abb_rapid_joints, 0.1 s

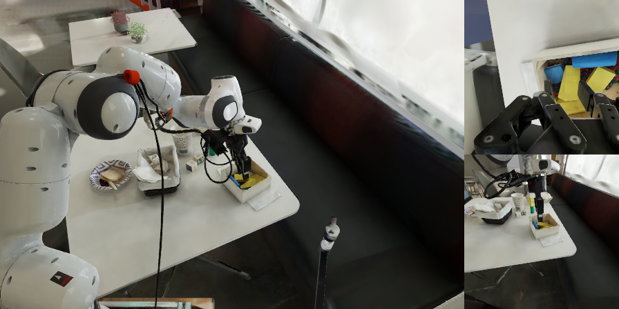R joints -16 34 -20 -102 -9 128 37, 485 -401 94, -27 -19 -94, 87 38 -33, 41. Camera -242 -365 904, 71 0 -70, 1 -100 0
MoveAbsJ [-15.9,34.1,-20.1,-102.1,-8.6,127.5,37.3], vmax, fine, tool0;
g_MoveTo 40.8;

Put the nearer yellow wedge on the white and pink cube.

MoveAbsJ [-17.1,38.2,-19.6,-101.4,-8.0,131.2,37.4], vmax, fine, tool0;
g_MoveTo 40.7;
